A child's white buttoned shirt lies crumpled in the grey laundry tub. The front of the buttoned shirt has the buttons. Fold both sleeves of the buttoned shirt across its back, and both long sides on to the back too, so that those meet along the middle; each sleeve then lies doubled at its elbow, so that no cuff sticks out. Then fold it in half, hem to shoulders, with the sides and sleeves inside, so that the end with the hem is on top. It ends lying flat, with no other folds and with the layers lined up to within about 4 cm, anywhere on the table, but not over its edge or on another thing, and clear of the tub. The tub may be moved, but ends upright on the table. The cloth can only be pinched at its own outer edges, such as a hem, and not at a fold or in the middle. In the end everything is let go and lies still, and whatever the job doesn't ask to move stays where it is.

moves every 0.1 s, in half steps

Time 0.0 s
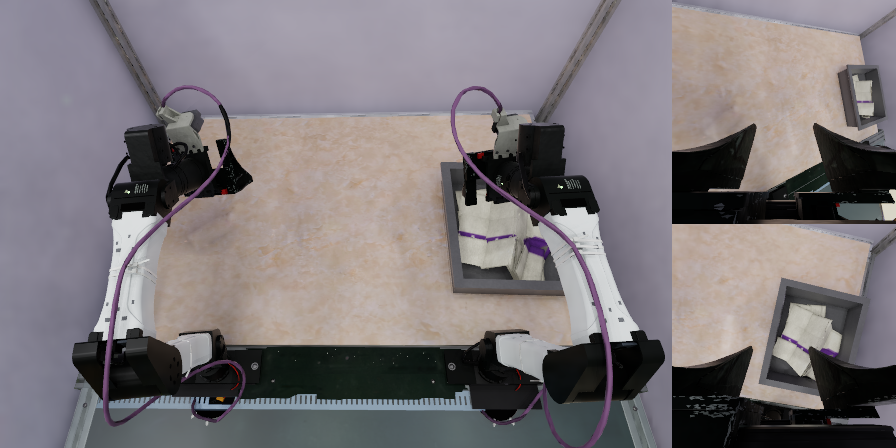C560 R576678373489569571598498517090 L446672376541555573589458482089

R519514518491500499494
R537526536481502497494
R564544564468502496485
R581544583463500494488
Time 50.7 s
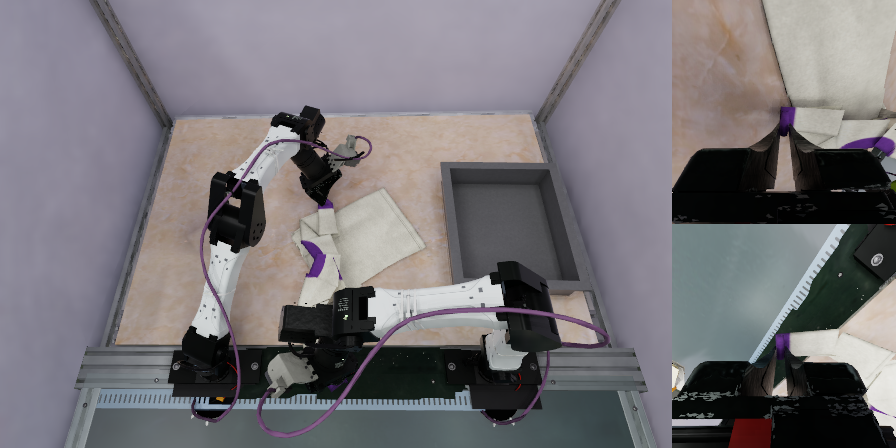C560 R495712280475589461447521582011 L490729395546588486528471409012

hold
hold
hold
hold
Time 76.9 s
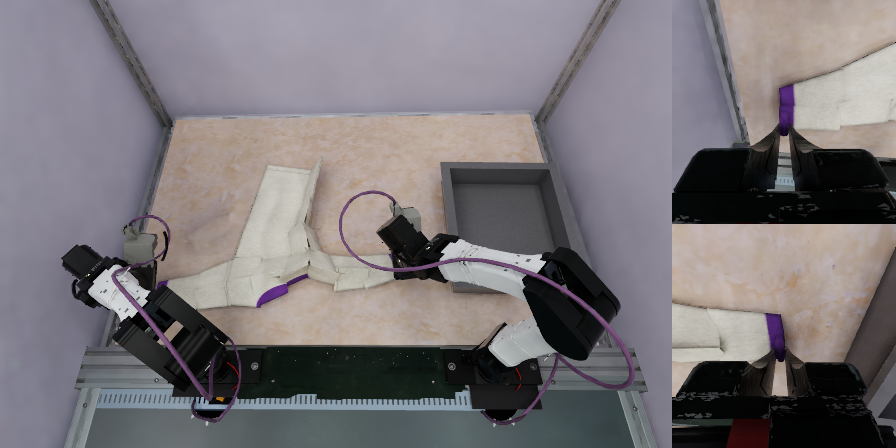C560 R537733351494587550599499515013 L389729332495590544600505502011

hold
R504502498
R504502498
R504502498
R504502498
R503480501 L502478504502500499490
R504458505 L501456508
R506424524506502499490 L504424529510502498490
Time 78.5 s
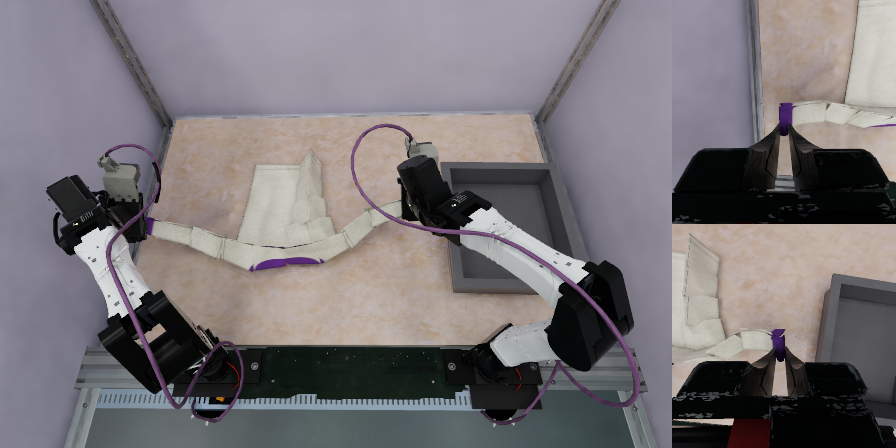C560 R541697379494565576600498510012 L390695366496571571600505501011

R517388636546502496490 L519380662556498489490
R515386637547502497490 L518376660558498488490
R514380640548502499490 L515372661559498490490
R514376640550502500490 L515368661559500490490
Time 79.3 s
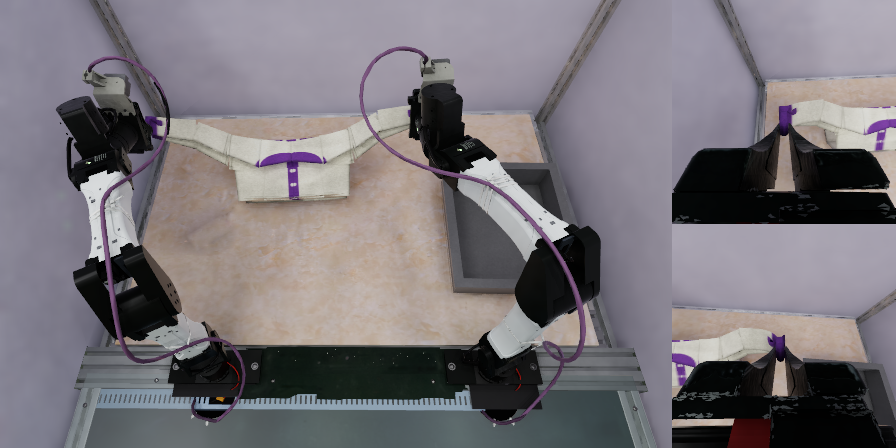C560 R546664418500528596600495502012 L394666413501532595600498500011

R509368633553496501490 L513354651561496496490
R511368632553496501490 L514354649560498494490
R510368631553498501490 L514352644562498493490
R511366622553498501490 L514350633560498494490
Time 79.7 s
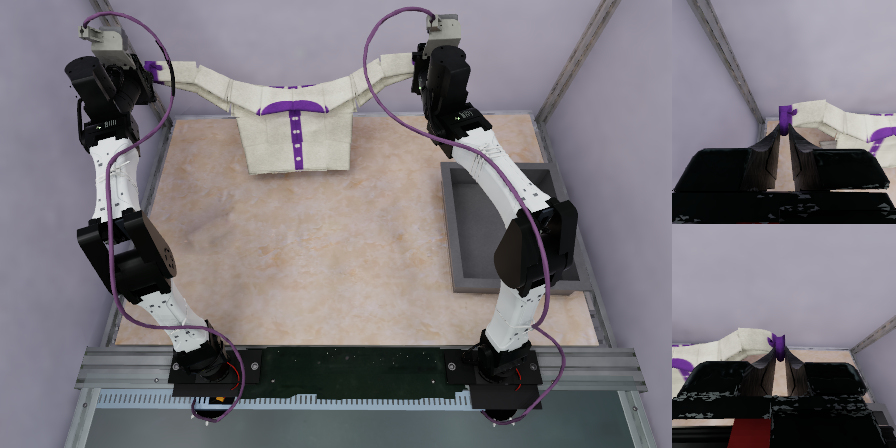C560 R548647438501506600600496499012 L395649437503508600600497498011

R511370611552498499490 L513354621558496493490
R509376581546496500490 L514358588553496492490
R510380559540496498490 L513360560547498493490
R506386524536496498490 L511368519541498493490
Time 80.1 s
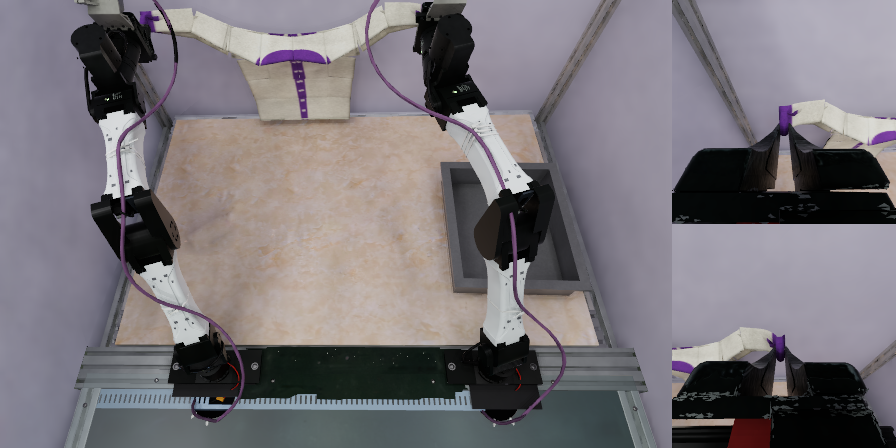C560 R549630451503485599600498497012 L397632453503486599600497497011

R503388503531496496490 L508370494536498493490
R502406490524496496490 L508388479528498494490
R500418489522494495490 L508400477525498493490
R497450497513494494490 L506428484519498494490
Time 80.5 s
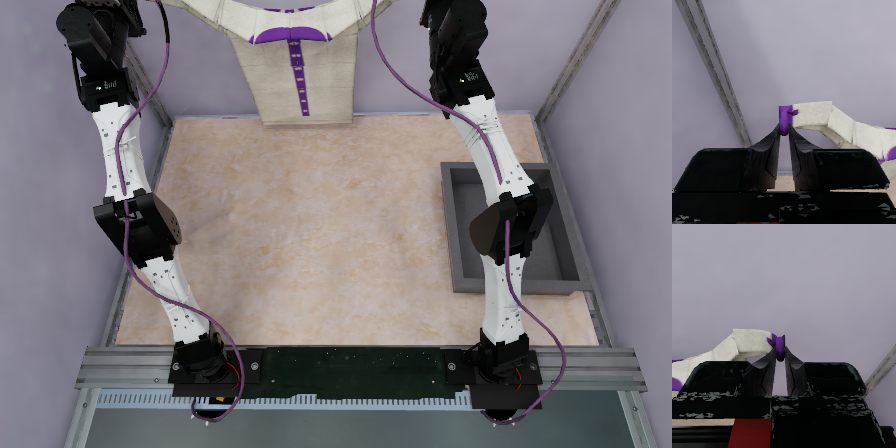C560 R550613449504472596600500496012 L398616451503473596600498496011

R493476503506494493490 L504458494510498493490
R491500510501494493490 L503482501505498491490
R491514515499494492490 L502494504501498491490
R491516515497494493490 L502502504499498492490
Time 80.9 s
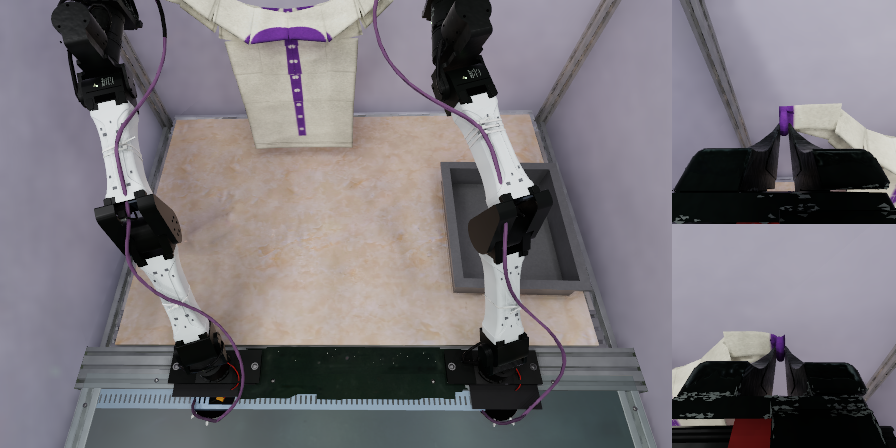C560 R551608448504468595600500496012 L398610450503468595600499496011

R491516515497494493490 L502500504501498491490
R491516515497494493490 L502498504501498493490
R492512512499494494490 L503496501501498493490
R493508509500496496490 L503496501502498495490
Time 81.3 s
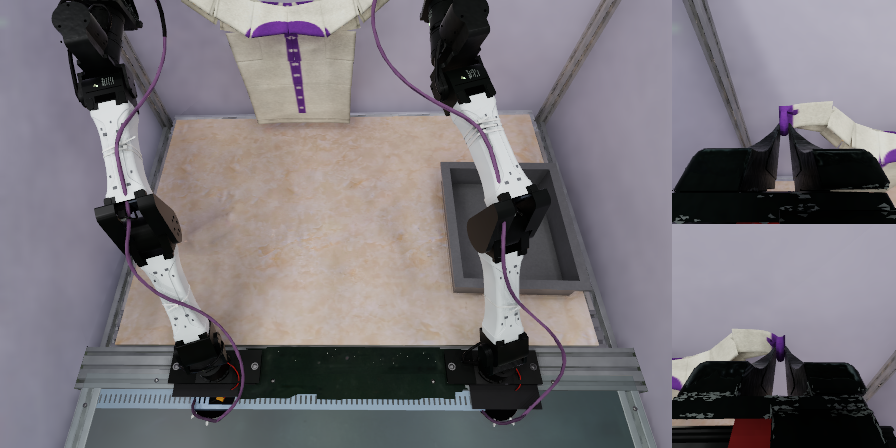C560 R550610449502469595600498497012 L397611450502469595600497497011

R498504505 L502496499
R503498503 L502496499
R504496500 L502496499
R506494499 L504496500
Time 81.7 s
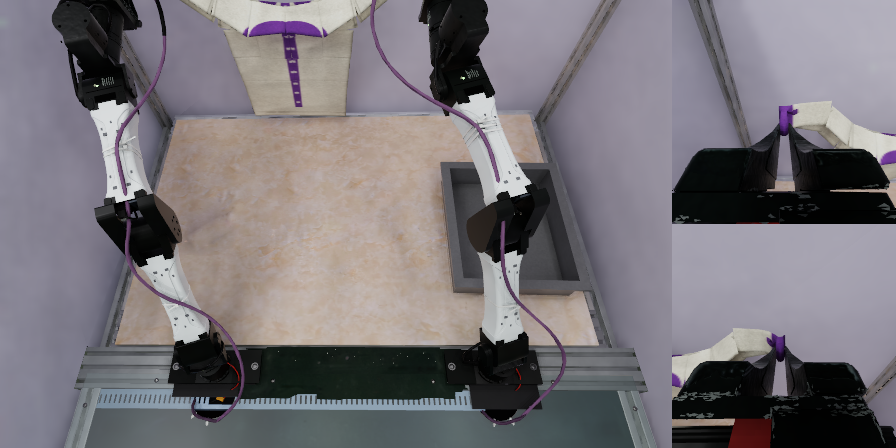C560 R549611450500470595600497499012 L397611450500469595600495498011

R506494499 L504496500
R504494498 L504496498
R502494499 L502496499
R502496499 L502496499
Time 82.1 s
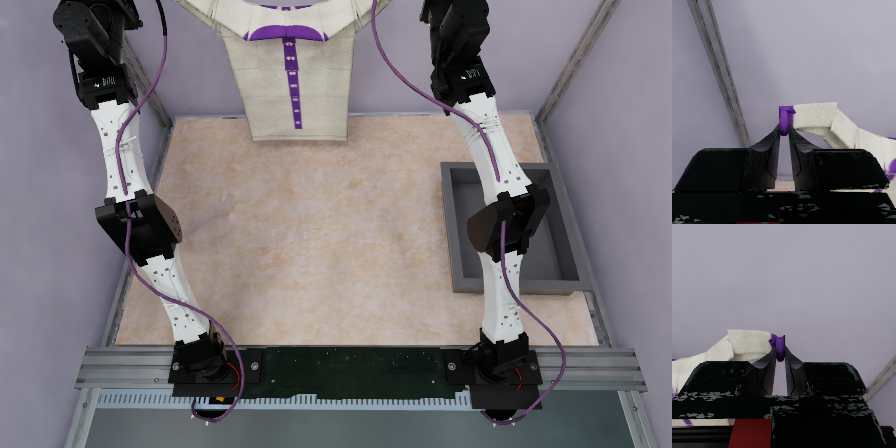C560 R549611450500470595600497499012 L397611450500469595600495498011

R502496499
hold
hold
hold
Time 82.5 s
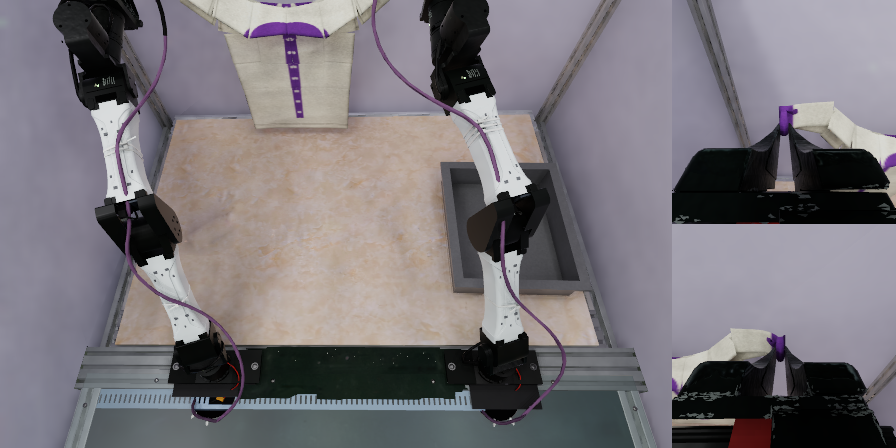C560 R549611449500469595600497499011 L397611450500469595600495498011

hold
hold
hold
hold
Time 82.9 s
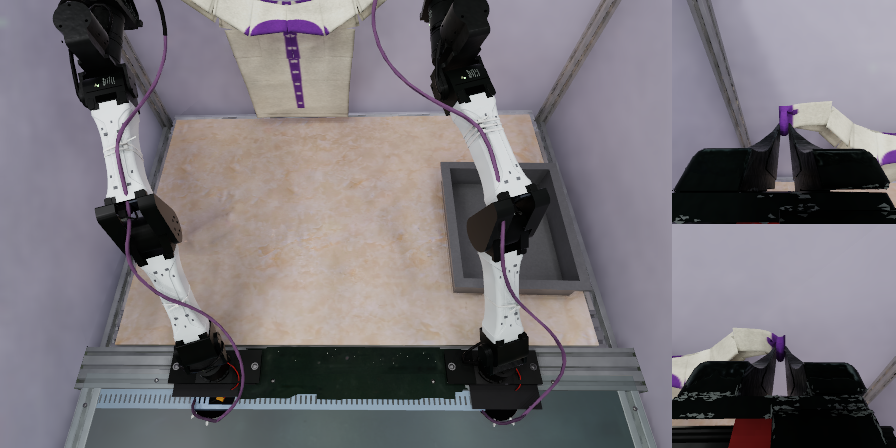C560 R549610449500468595600497499011 L397611450500468595600495498011

hold
hold
hold
hold
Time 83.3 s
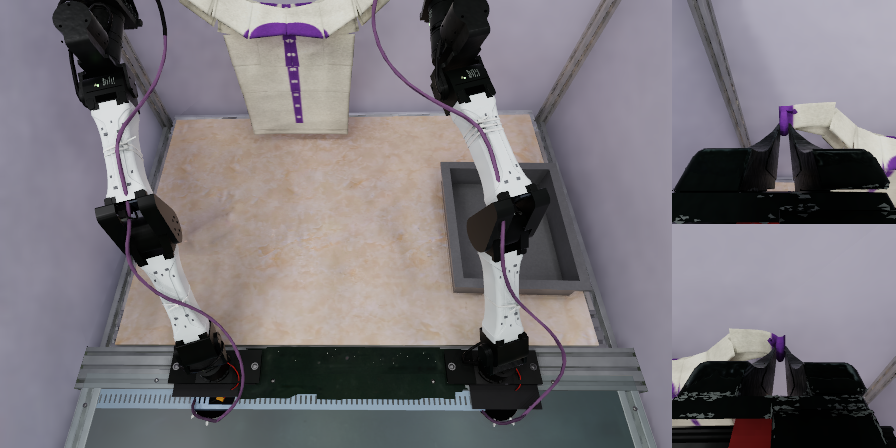C560 R549610449500468595600497499011 L397610450501468595600495498011

hold
hold
hold
hold
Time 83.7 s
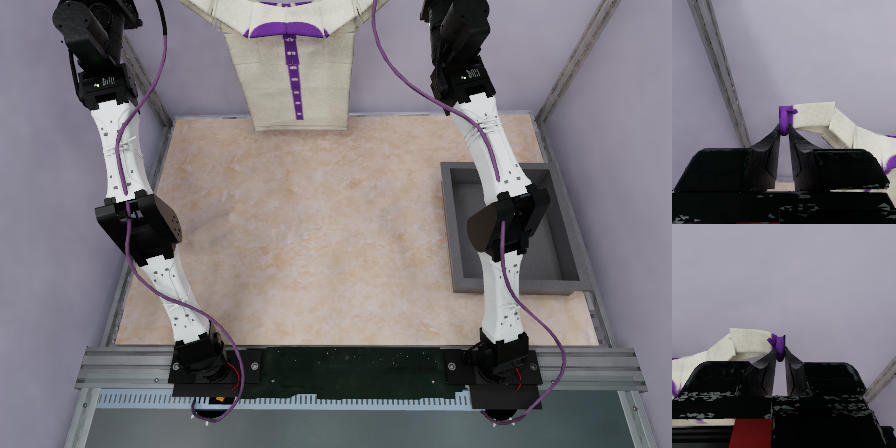C560 R549610449500468595600497499011 L397610450501468595600495498011

hold
hold
hold
hold
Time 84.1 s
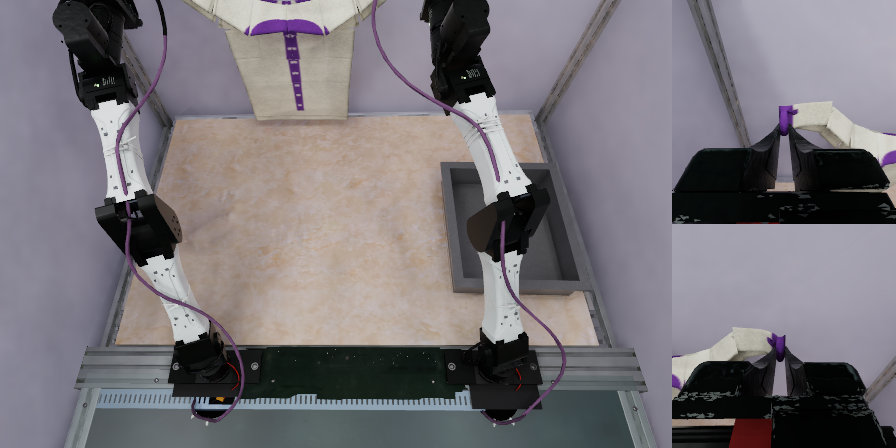C560 R549610449500468595600497499011 L397610450501468595600495498011

hold
hold
hold
hold
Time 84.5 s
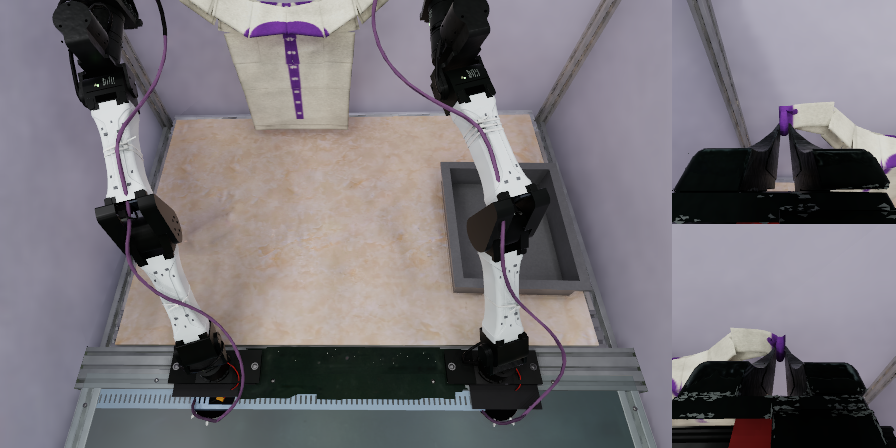C560 R549610449500468595600497499011 L397610450501468595600495498011

hold
hold
hold
hold
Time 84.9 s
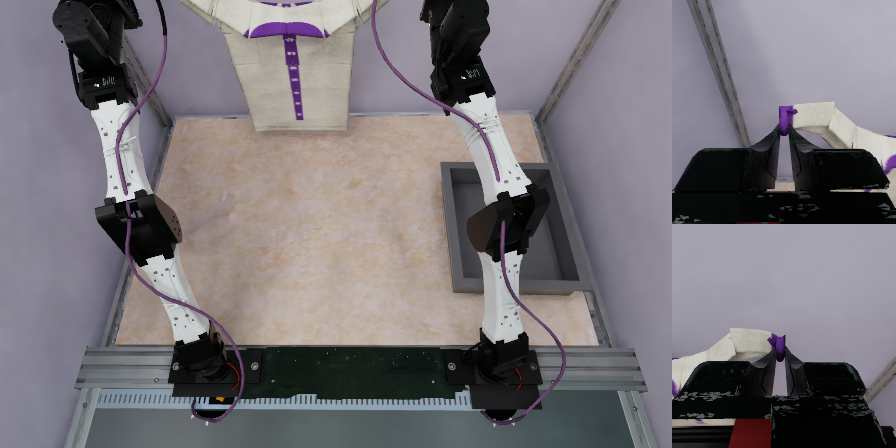C560 R549610449500469595600497499011 L397610450501468595600495498011

hold
hold
hold
hold
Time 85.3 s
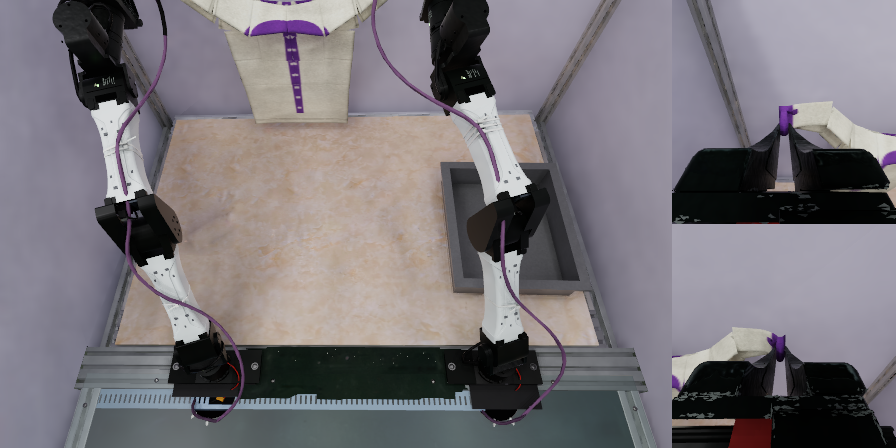C560 R549611450500469595600497499011 L397610450501468595600495498011

hold
hold
hold
hold
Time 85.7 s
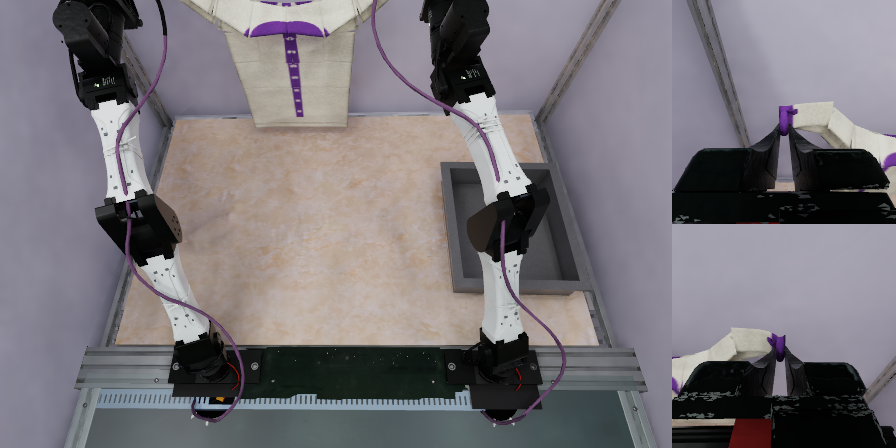C560 R549611450500469595600497499011 L397610450501468595600495498011

hold
hold
hold
hold
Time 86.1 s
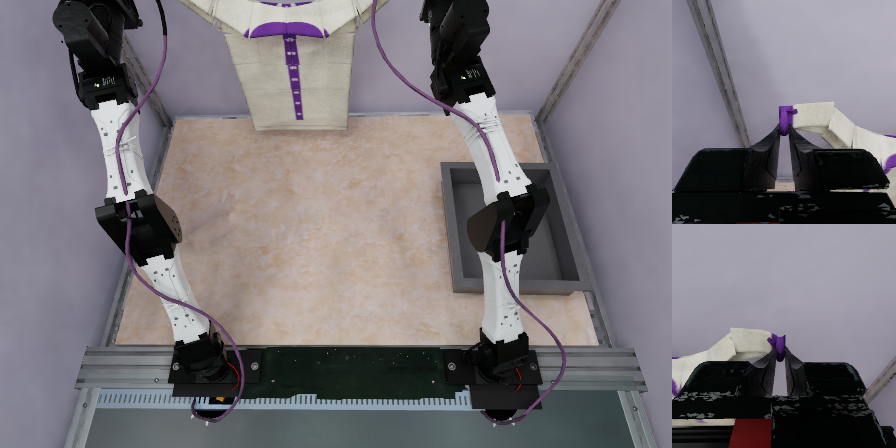C560 R549611450500469595600497499011 L397610450501468595600495498011

hold
hold
hold
hold
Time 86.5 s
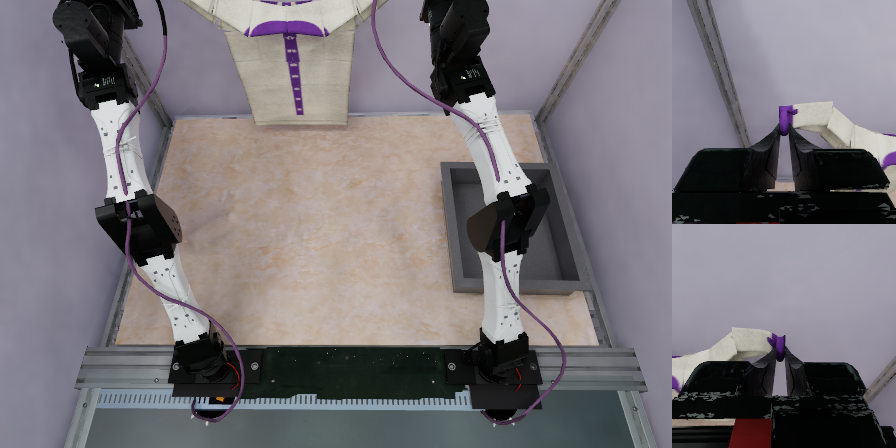C560 R549611450500469595600497499011 L397610450501468595600495498011

hold
hold
hold
hold
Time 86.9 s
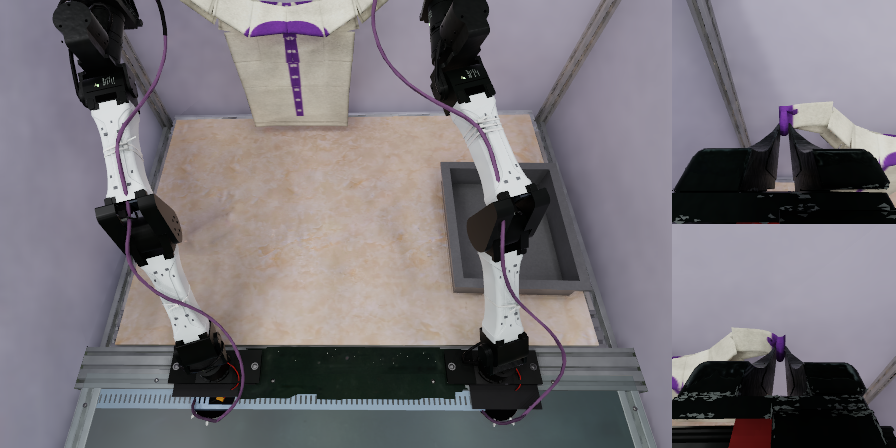C560 R549611450500469595600497499011 L397610450501468595600495498011

hold
hold
hold
hold
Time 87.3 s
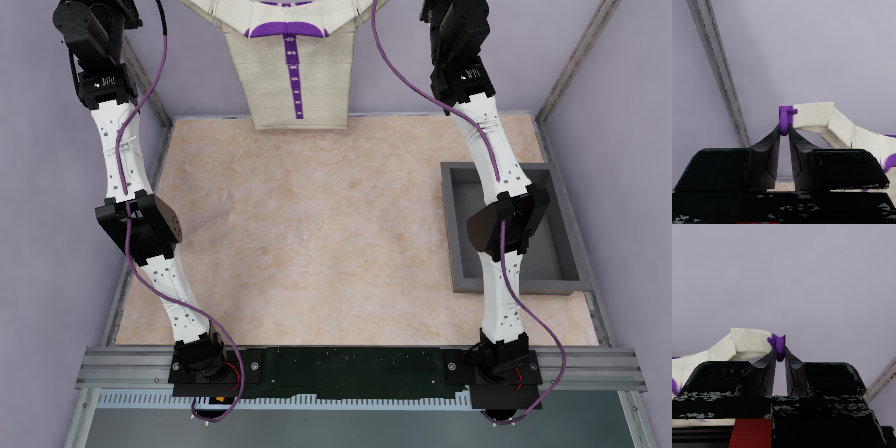C560 R549611450500469595600497499011 L397610450501468595600495498011

hold
hold
hold
hold
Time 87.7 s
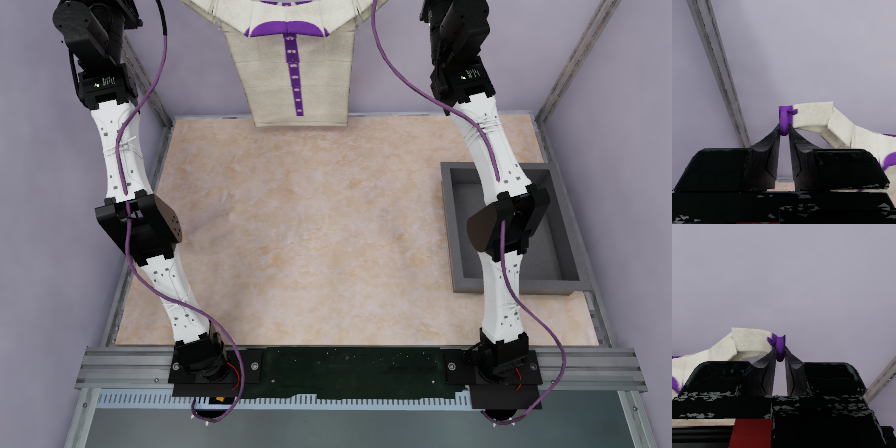C560 R549611450500469595600497499011 L397610450501468595600495498011

hold
hold
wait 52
R499508487496500500490 L500510489496500500490
R499516477489500500490 L498518479489500500490
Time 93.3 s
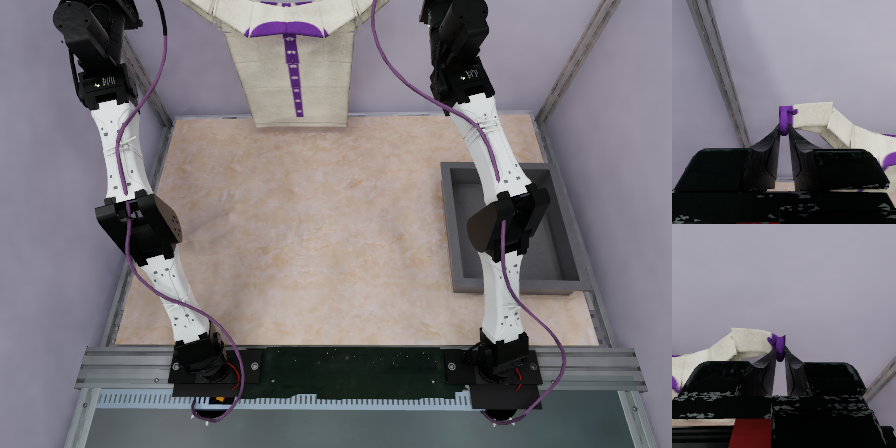C560 R549614450500471596600496499011 L397612451501469595600495498011

R501522456483500501490 L497532462482500499490
R503502436484500503490 L503522440479502502490
R507492419483500505490 L506502417479502502490
R506488413481500506490 L502488403478500505490
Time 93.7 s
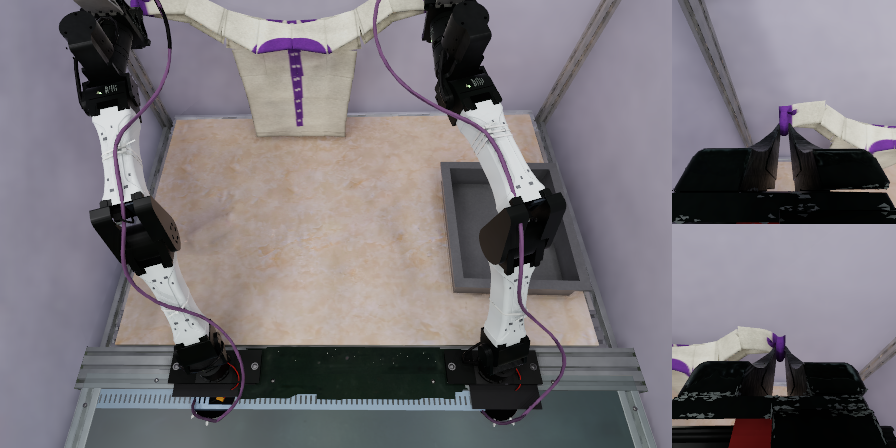C560 R551620444500483599600494499011 L399622447502483599600492497011

R497502412473500507490 L494494400474498505490
R491520417464500507490 L491516404465498504490
R487536423456500504490 L490534411458498503490
R489550424451502502490 L492548414451500502490
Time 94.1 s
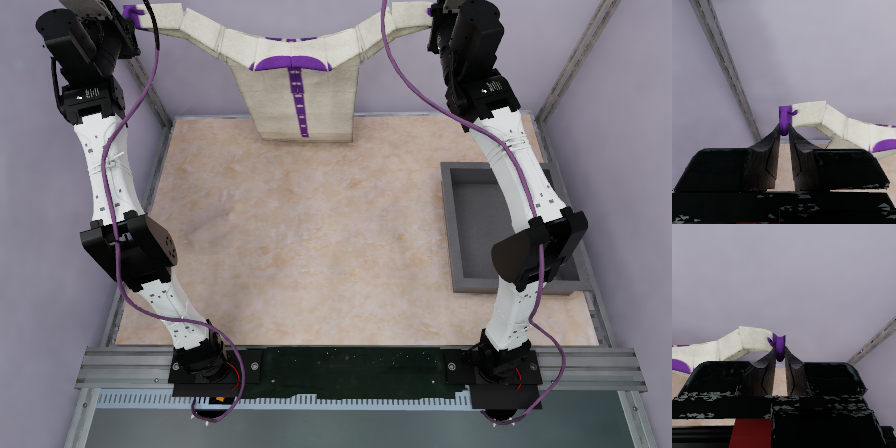C560 R551621433500498600600496500011 L398622435501497600600494498011

R493544427453502503490 L491548419452500501490
R496528425460502502490 L496534419457500501490
R500510428468502503490 L498518425466500502490
R501500432473504503490 L498512429471500504490
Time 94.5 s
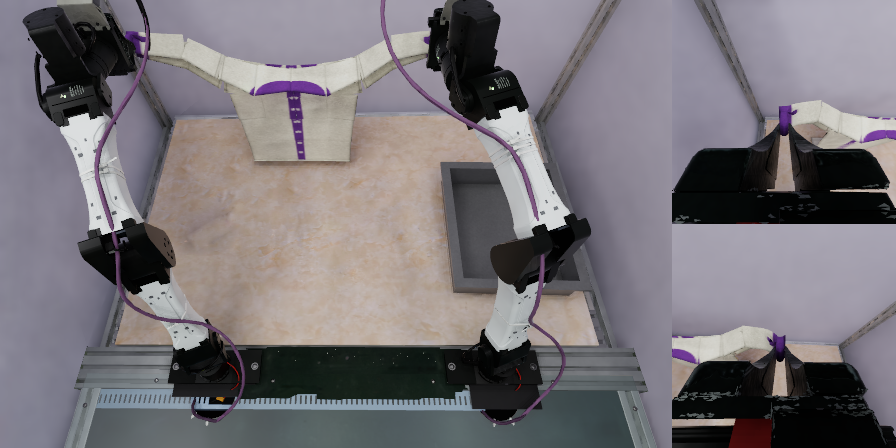C560 R551628425500519598600495501011 L398628426502517598600493500011

R499496442480504504490 L498508440477500503490
R498498451484504503490 L496514450479500502490
R496514454484502503490 L493518449481500502490
R496520450483502501490 L493520444483500501490
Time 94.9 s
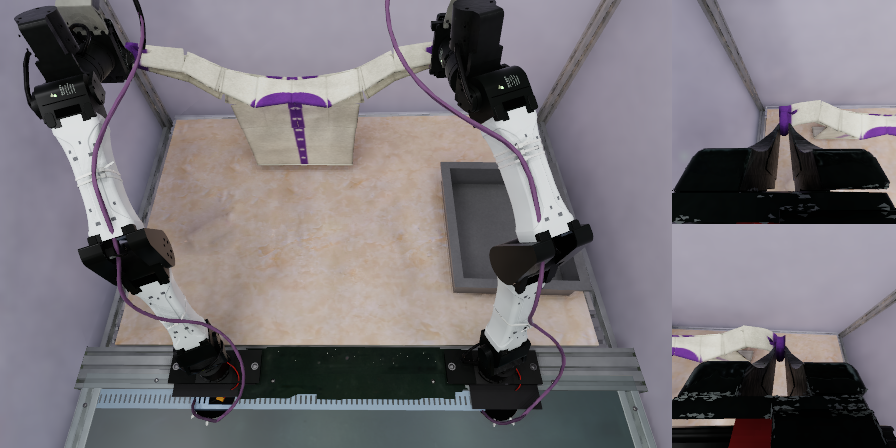C560 R551630419500528596600496501011 L398630420502527596600494500011

R496526424481502502490 L492534421480500500490
R495532398479502502490 L494540396478500501490
R497548366472504501490 L499548361472500501490
R499554350468504503490 L502548342471502504490
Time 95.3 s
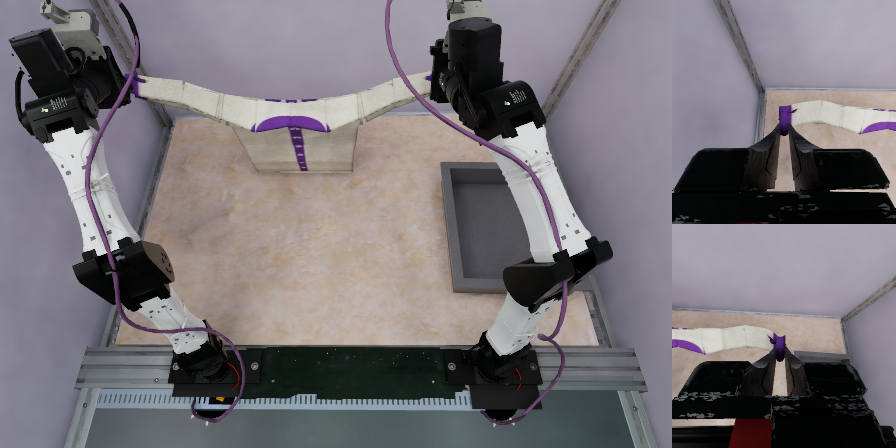C560 R550636405499540592600496503011 L396639407500540592600493503011

R500572343464504502490 L504564333465504504490
R505590343457506501490 L506586332460504502490
R505606345452508499490 L507606334452506501490
R505614345448508496490 L509620337447506499490
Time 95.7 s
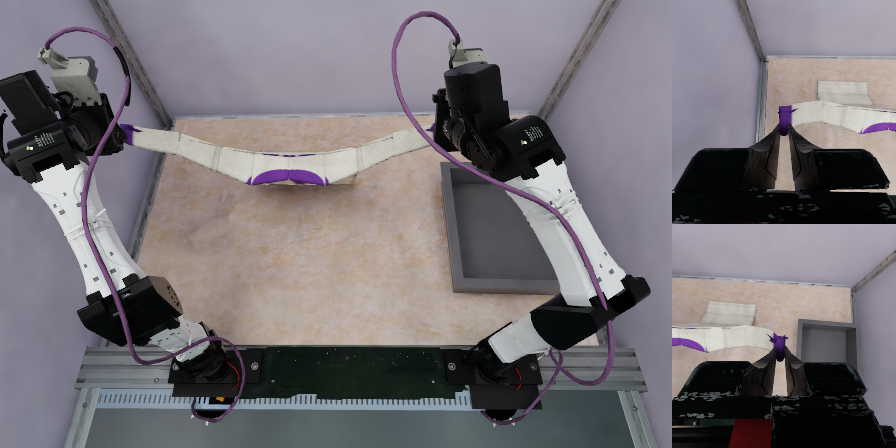C560 R549646384497554584600499504011 L396647385498553585600496505011

R506624347447508494490 L510626341446506497490
R510626350447508494490 L513628342446508497490
R514626359452508494490 L515630352446508497490
R514624370455510496490 L514630361446508497490
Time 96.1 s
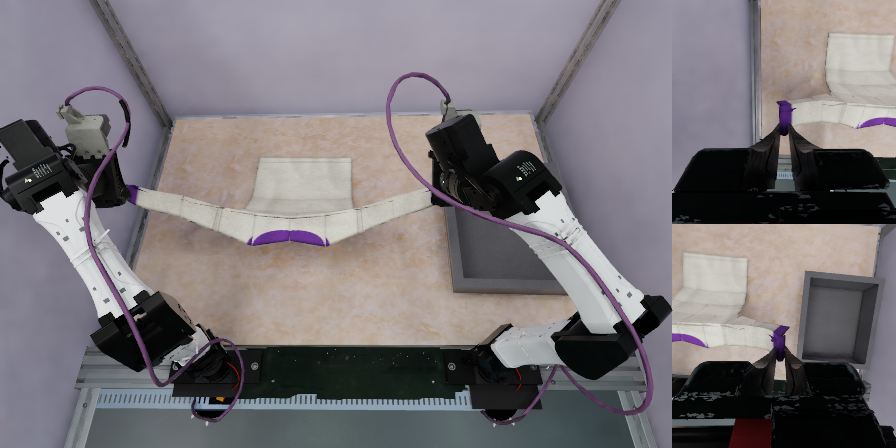C560 R549664362498573568600499504011 L395665363499573568600496505011

R512626380459508496490 L513632373449506498490
R507626388460506498490 L509634379447504499490
R502630399464504498490 L507636390450504500490
R502630408466504497490 L505634400452504501490
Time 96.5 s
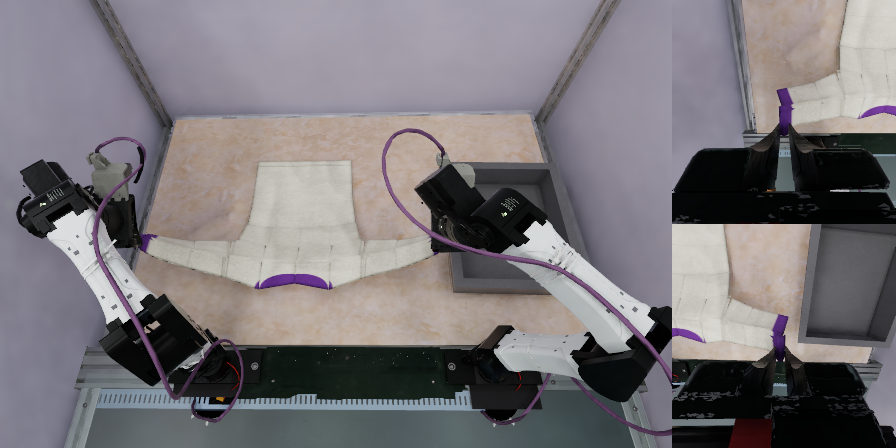C560 R551686343500586551600498503011 L397687344502589545600495504011

R498632425471504499490 L503638416455502502490
R493632442477504501490 L497638432458502503490
R491634458484504503490 L493640449461502506490
R488634468486502504490 L492642462464502507490
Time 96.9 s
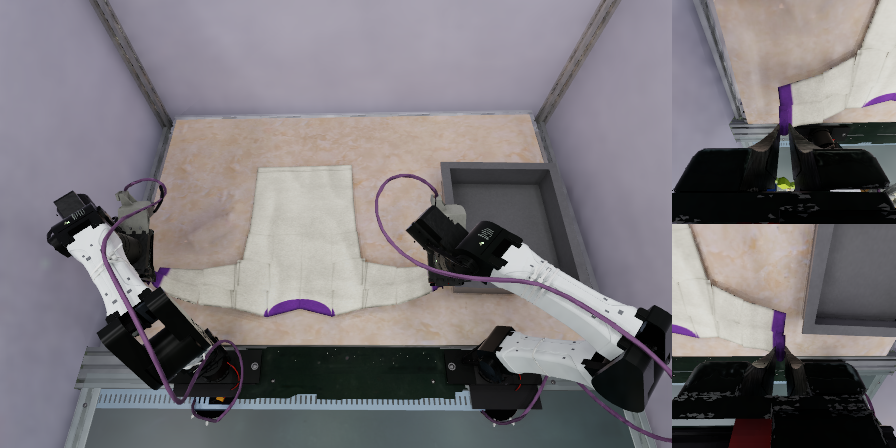C560 R552709333503592540600496501011 L397708334503597524600496505011

R486622478489500505490 L494636470466502506490
R482608484491500504490 L496626476469500504490
R481578491495498504490 L496594480477498503490
R482560493495498504490 L497570484484496503490
